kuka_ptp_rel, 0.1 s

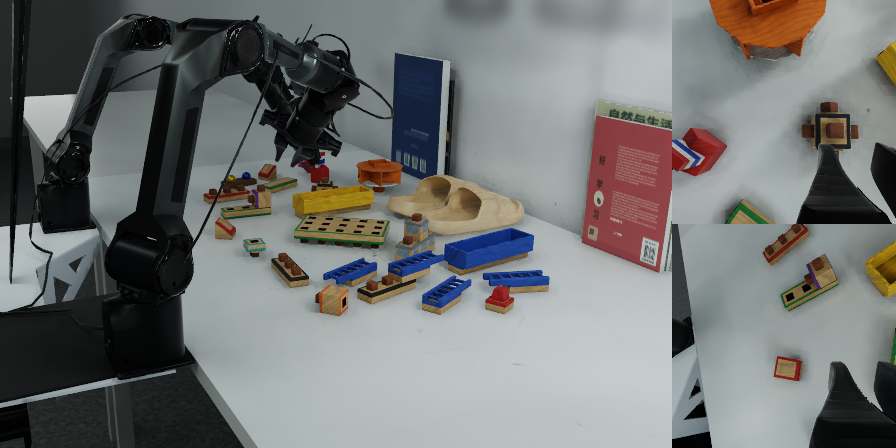R joints 25 111 -86 53 60 -56, 328 27 157, -4 71 -71, 84 -36 -40, 22. L joints 5 116 -90 -25 44 49, 502 277 88, 44 -25 -86, -51 -86 -1, 29. Camera -200 -1169 451, 44 84 -30, 89 -46 1

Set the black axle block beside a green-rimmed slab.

R: PTP_REL {A1 0.31, A2 0.28, A3 -0.32, A4 -0.03, A5 -0.04, A6 0.16}
R: GRIP(21.0)
L: GRIP(30.0)
